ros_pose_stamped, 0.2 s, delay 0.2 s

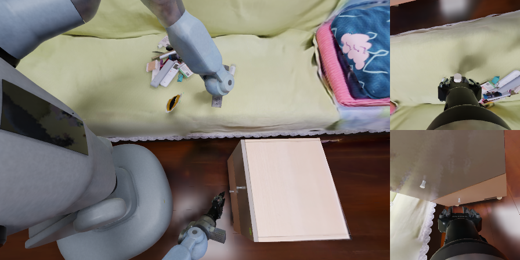R 426 -196 129, 67 37 -65, -23 -72 -65, 40. L 585 296 337, 28 51 -81, -88 48 0, 30. Camera 276 -199 1082, 14 38 -91, 93 -37 -1
right_pose: {position: {x: 0.4265, y: -0.1964, z: 0.1288}, orientation: {x: -0.876, y: 0.235, z: -0.304, w: 0.291}}
right_gripper: {position: 0.0396}
left_pose: {position: {x: 0.5845, y: 0.2959, z: 0.3375}, orientation: {x: -0.485, y: 0.819, z: 0.155, w: 0.264}}
left_gripper: {position: 0.0302}

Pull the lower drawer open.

right_pose: {position: {x: 0.4350, y: -0.1938, z: 0.1065}, orientation: {x: -0.882, y: 0.244, z: -0.286, w: 0.285}}
right_gripper: {position: 0.0400}
left_pose: {position: {x: 0.5867, y: 0.2972, z: 0.3818}, orientation: {x: -0.523, y: 0.813, z: 0.111, w: 0.232}}
left_gripper: {position: 0.0000}
